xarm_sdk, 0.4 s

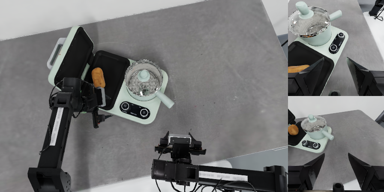R 205 -133 192, 72 -21 -66, -28 -96 1, 72. L 374 105 135, -3 -65 -76, -100 4 0, 66. Camera 123 12 1120, 26 -5 -96, -20 -98 0
right.set_servo_cartesian([204.7, -133.0, 192.4, 179.6, -48.4, -15.6])
right.set_gripper_position(705)
left.set_servo_cartesian([374.4, 105.2, 134.8, -179.8, -40.7, -92.7])
left.set_gripper_position(648)

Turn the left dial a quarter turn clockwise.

right.set_servo_cartesian([204.6, -133.0, 192.3, 179.6, -48.4, -15.7])
right.set_gripper_position(710)
left.set_servo_cartesian([369.0, 113.0, 142.7, -180.5, -41.8, -92.6])
left.set_gripper_position(683)
